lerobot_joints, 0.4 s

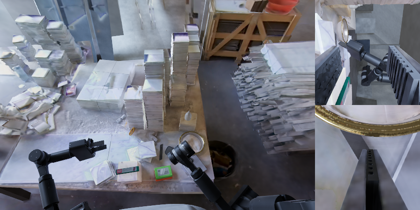R joints -80 94 55 -102 -26 102 67, 454 -189 36, 39 -30 -87, -63 -78 -2, 0. L joints -102 -102 67 -93 -77 103 -9, 492 235 183, 17 -98 1, 0 1 100, 39. Camera 37 -27 1029, 63 -4 -78, -10 -100 -3
{"right_j1.pos": -79.7, "right_j2.pos": 93.8, "right_j3.pos": 55.2, "right_j4.pos": -101.7, "right_j5.pos": -26.0, "right_j6.pos": 101.6, "right_j7.pos": 66.6, "right_grip.pos": 0, "left_j1.pos": -102.0, "left_j2.pos": -101.8, "left_j3.pos": 67.1, "left_j4.pos": -92.8, "left_j5.pos": -76.8, "left_j6.pos": 103.1, "left_j7.pos": -9.4, "left_grip.pos": 49}

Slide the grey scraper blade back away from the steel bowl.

{"right_j1.pos": -79.4, "right_j2.pos": 92.0, "right_j3.pos": 54.9, "right_j4.pos": -99.3, "right_j5.pos": -24.2, "right_j6.pos": 99.4, "right_j7.pos": 68.5, "right_grip.pos": 0, "left_j1.pos": -102.0, "left_j2.pos": -101.8, "left_j3.pos": 67.1, "left_j4.pos": -92.8, "left_j5.pos": -76.8, "left_j6.pos": 103.1, "left_j7.pos": -9.4, "left_grip.pos": 50}
